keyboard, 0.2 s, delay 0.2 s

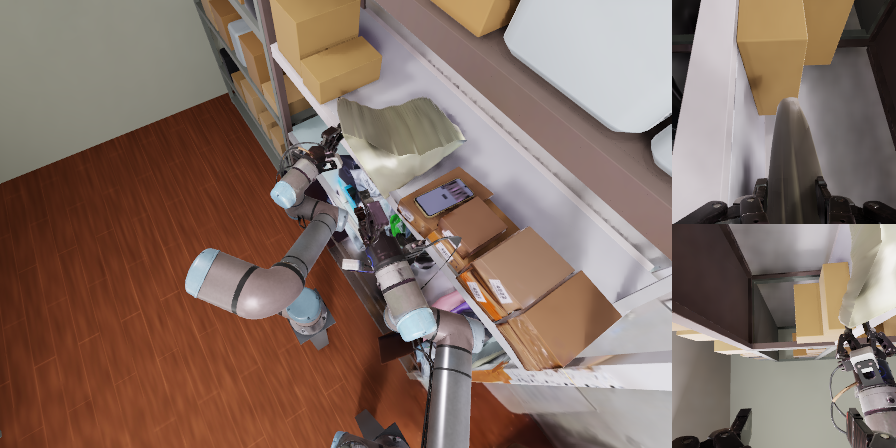R 57 640 372, -36 -5 93, -8 100 3, 77. L 16 799 730, 58 -2 81, 2 -100 -5, 41. Camera 1403, 0 90 44, 100 0 0

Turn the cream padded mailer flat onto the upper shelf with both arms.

R> x1 L> d1 f3 x40
